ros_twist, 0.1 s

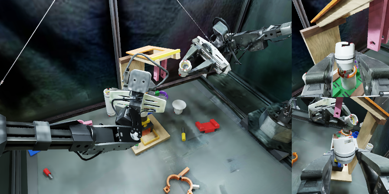R 216 -167 265, -12 98 -15, 96 16 23, 36. L 218 -9 259, 84 -55 0, -55 -83 -9, 36. Camera -225 189 633, 67 -32 -67, -42 -91 1

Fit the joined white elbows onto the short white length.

right_twist: {linear: {x: 0.000, y: 0.000, z: 0.000}, angular: {x: 0.00, y: 0.00, z: 0.00}}
right_gripper: {position: 0.000}
left_twist: {linear: {x: 0.010, y: -0.019, z: -0.002}, angular: {x: 0.05, y: -0.19, z: -0.02}}
left_gripper: {position: 0.000}
